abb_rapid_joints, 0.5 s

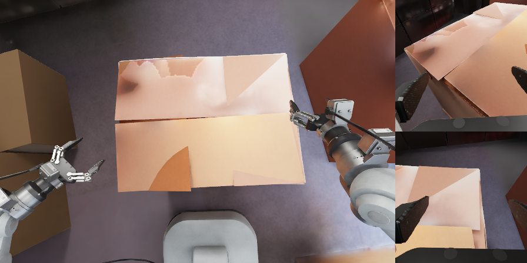R joints 52 19 -81 113 123 -27 44, 609 -277 957, 76 4 -65, 6 -100 0, 99. L joints 111 -16 -74 -101 -61 14 44, 479 372 891, 67 -59 -46, -66 -75 0, 100. Camera 444 8 1506, 14 5 -99, 0 -100 -5
T_ROB_R: MoveAbsJ [52.4,19.5,-81.4,113.3,123.5,-27.1,44.0], vmax, fine, tool0;
T_ROB_R: g_MoveTo 98.8;
T_ROB_L: MoveAbsJ [110.8,-15.6,-73.8,-101.3,-61.5,13.6,43.9], vmax, fine, tool0;
T_ROB_L: g_MoveTo 99.7;

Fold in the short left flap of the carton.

Stop;
